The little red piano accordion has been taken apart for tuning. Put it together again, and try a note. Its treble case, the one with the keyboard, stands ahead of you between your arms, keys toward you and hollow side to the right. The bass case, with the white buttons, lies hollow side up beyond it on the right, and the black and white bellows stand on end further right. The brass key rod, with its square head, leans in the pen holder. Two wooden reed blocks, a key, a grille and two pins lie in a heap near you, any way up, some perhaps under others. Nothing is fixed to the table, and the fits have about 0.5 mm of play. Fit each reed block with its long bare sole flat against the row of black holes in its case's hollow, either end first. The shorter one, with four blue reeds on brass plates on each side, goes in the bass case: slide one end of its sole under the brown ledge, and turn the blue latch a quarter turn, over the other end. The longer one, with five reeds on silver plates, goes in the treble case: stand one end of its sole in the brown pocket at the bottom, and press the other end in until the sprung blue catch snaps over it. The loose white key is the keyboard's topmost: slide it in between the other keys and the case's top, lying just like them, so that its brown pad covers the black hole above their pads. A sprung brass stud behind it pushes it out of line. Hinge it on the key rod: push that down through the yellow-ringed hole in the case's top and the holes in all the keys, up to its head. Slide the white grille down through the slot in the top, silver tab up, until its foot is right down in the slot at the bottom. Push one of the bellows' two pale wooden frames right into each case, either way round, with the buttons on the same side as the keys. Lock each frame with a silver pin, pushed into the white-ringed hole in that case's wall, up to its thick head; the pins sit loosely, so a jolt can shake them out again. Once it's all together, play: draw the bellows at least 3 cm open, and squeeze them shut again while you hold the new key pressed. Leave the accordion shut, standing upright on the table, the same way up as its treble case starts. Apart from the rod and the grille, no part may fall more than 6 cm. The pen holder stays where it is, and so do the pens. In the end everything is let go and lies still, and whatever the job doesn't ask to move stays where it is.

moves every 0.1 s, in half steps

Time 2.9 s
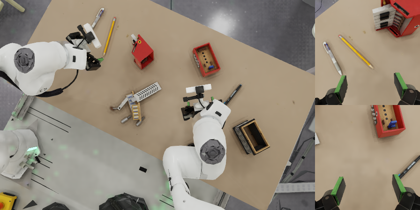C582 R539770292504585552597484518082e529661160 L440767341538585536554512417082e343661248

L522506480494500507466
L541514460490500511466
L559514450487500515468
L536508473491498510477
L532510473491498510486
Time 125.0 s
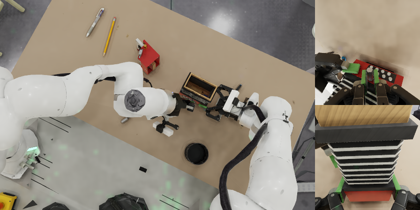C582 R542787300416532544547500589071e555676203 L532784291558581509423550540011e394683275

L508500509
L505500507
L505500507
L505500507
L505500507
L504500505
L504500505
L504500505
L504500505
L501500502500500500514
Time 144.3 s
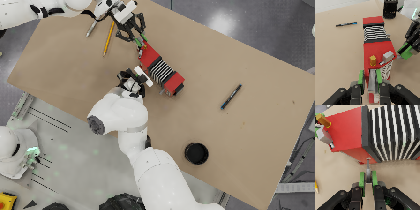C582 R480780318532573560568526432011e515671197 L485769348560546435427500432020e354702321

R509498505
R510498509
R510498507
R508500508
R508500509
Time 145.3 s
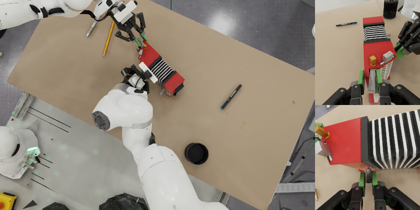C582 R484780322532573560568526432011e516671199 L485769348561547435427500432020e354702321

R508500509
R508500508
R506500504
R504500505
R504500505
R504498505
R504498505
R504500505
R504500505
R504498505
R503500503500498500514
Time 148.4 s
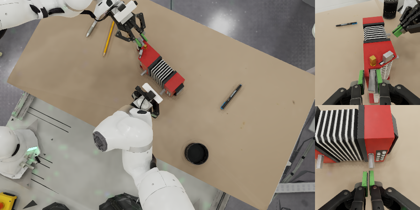C582 R497781299548571551572502430002e519665185 L485769348560546435427500432020e354702321

R506514493
R503508497
R503502497
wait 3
R505500502
R509500505499502498498
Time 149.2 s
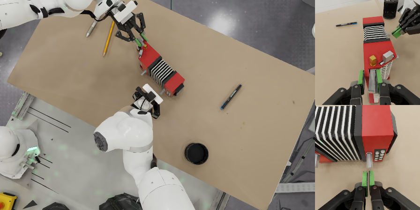C582 R498783298549571551572500430002e518665186 L485769348560546435427500432020e354702321

R512500508
R511500510
R507500506
hold
hold
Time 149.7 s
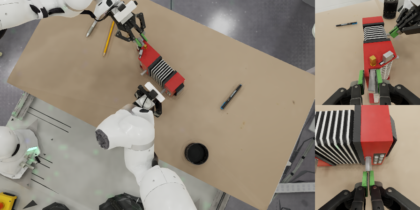C582 R500783299550571550571500430002e519665186 L485769348560546435427500432020e354702321

hold
R489482490487492499498
R480464478474482496498
R491438489463470495498
R512440501458464494498
R516464511471476499498
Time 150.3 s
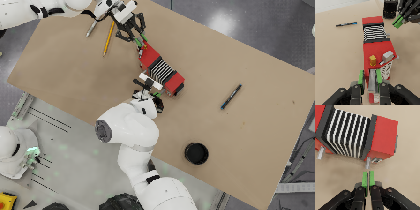C582 R499773298544579542583481448002e521663180 L485769348560546435427500432020e354702321

R512466512470472500498
R513460510462460497498
R527444521454454500540
R530448524455452502540
R521468519456448504540
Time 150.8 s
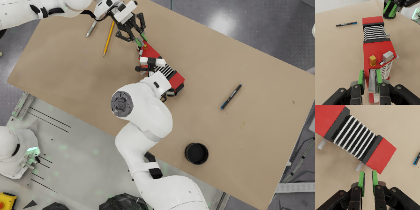C582 R505762303532591526595469492017e524663180 L485769348560546435427500432020e354702321

R521472523458448508540
R523480523460448509540
R520490522463448510540
R517502519466448513540
R519508518468448516535
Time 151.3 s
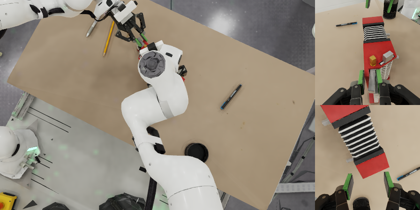C582 R511759308516599506587483547060e525666189 L485769348560546435427500432020e354702321

R516522517469446518526
R511534515471446519518
R501524508483470512509
R497504503495494504500
R491490495
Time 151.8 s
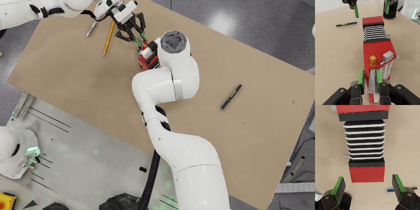C582 R514764311506600494571500571082e525670199 L485769348560546435427500432020e354702321

R495496493
R501502497
hold
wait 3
R502520499
R502536499
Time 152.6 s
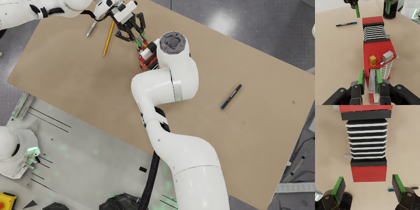C582 R513765310507600493571500571082e525670198 L485769348560546435427500432020e354702321

R502540499
R503530501
R502520499
R502520499
R503520501
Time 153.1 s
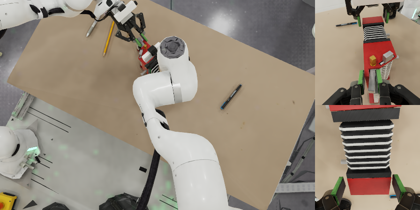C582 R514772310506600493571500571082e525670200 L485769348560546435427500432020e354702321

R503510501
R502510499
R502512499
R502518499
R503514501
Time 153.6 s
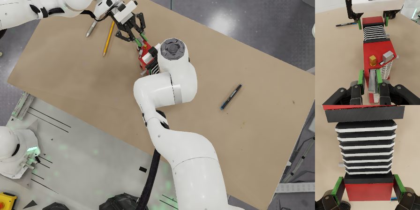C582 R514775310506600493571500571082e525671201 L485769348560546435427500432020e354702321

R503508501
R500502500
R500500500500500500460
R500500500500500500460
R500500500500500500460
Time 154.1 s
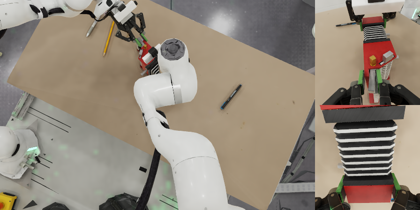C582 R514776310506600493571500570071e525671201 L485769348560546435427500432020e354702321

R500502500500500500460
R500502500500500500460
R500500500500500500460
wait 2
R508500494
R514500487
R521500482500498500490
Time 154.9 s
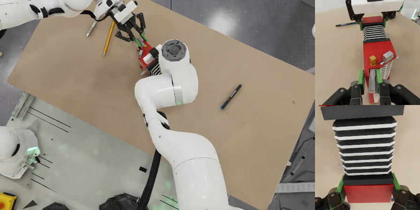C582 R515776309506600494571500570071e525671200 L485769347560546435427500432020e354702321

R523500479
R523500479
R522500481500498500490
R522500481
R519500483
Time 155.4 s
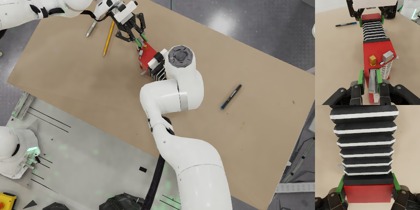C582 R519776305506600494570500571071e527668196 L485769347560546435427500432020e354702321

R518500486499498498490
R516500486
R518500486
R520500485498498501490
R515500489
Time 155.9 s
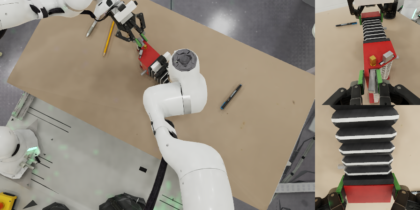C582 R522776303507600494569500572071e527668194 L485769348560546435427500432020e354702321

R508500494
R505500496
R505500496
R505500496
R505500496
R505500496
R503500497
R503500497
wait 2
R493500505
R487500510
R481500517
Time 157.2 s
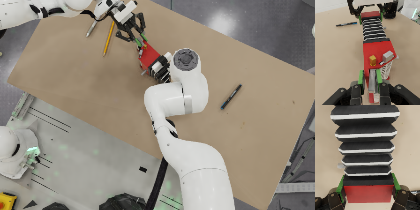C582 R522776303507600493569501572071e527668195 L485769348560547435427500432020e354702321

R477500521
R474500525
R474500525
R474500525
R476500524
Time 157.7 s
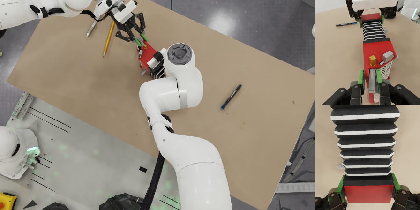C582 R519776306507600493569501572071e526669198 L485769348560547435427500432020e354702321

R476500524
R476500524
R480500520
R482500519
R482500519
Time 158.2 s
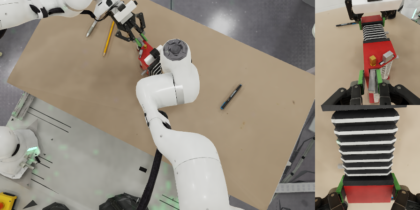C582 R516776309507599493569501572071e525671201 L485769348560547435427500432020e354702321

R480500520
R480500520
R480500520
R483500516
R487500515
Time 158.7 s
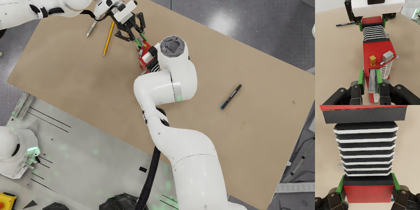C582 R514776310507599492569501572071e525672202 L485769348561547435427500432020e354702321

R487500515
R487500515
R487500515
R487500515
R487500515
R487500515
R487500515
R490500511 L499500498500500500514
R494500507 L499500498500500500512
R497500503504500500514 L499500498500500500512
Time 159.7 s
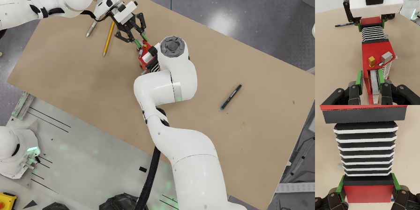C582 R514776310507599492569501572071e525672202 L485769347560546435427500432029e353702321

R500500500503500501511 L500500504502498499505
R500498500503500501511 L496498506
R497496503503500501507 L493496505
R491488508 L482486519
R487482510 L472478530
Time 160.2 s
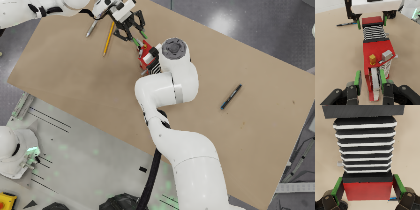C582 R515775310507600493569500572082e525671201 L483767350561547436427500431032e353701321

R481462517 L465474535
R478450519 L473480527
R478450519 L483488521
R485474511 L490494513
R487482510 L490494511
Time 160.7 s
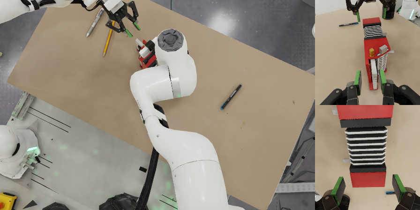C582 R512766313507600494569500572082e525671201 L478763355561546436427500431032e350701320

R486480513 L490494511
R484474514 L488492512
R487480510 L490494511
R489486509 L492496508
R487486510 L492498508
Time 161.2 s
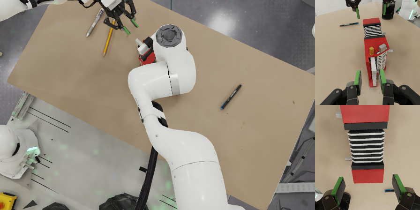C582 R511761314507600494569500572082e525671201 L476761357561546436427501431032e350701321

R487484510 L492498508
R487486510 L493496510
R489490509 L494496507
R490494507 L495500504
R492498506 L497502503
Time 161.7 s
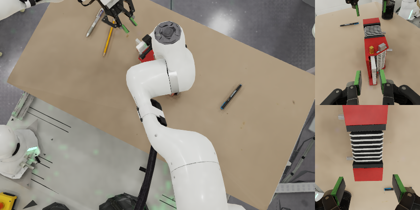C582 R510758315507600493569500572082e524671202 L475760359561546436427500431032e349701321

R492498506
R492498506
R492498506
R495500504
hold
hold
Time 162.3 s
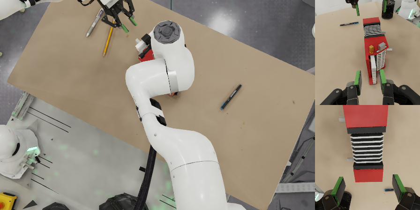C582 R509758315507600494569500572082e524672202 L474760359561547436427500431032e349701321

hold
hold
hold
hold
hold
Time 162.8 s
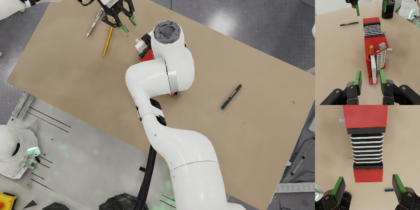C582 R509758315506600494569500572082e524672202 L474760359561547436427500431032e350701321

hold
hold
hold
hold
hold
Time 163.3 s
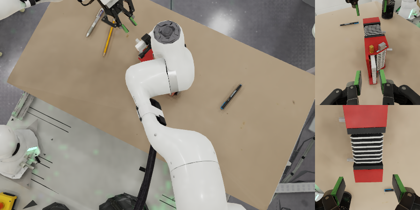C582 R509758316506600494569500572082e524672202 L474760359561547436427500431032e350701321

done
